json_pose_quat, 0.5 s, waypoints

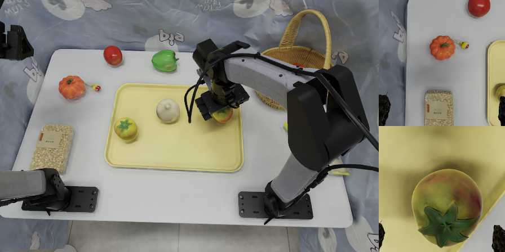R 271 -152 75, 8 -10 -99, 45 -88 13, 94. L 270 343 316, 46 1 -89, -1 -100 -2, 94. Camera -94 -63 724, 43 1 -90, 3 -100 0
{"right": {"position": [0.271, -0.152, 0.075], "rotation": [0.058, 0.970, 0.233, 0.029], "gripper": 0.094}, "left": {"position": [0.270, 0.343, 0.316], "rotation": [0.009, -0.971, 0.009, -0.237], "gripper": 0.094}}

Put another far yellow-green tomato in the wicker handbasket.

{"right": {"position": [0.281, -0.156, 0.032], "rotation": [0.058, 0.971, 0.230, 0.040]}, "left": {"position": [0.269, 0.343, 0.316]}}
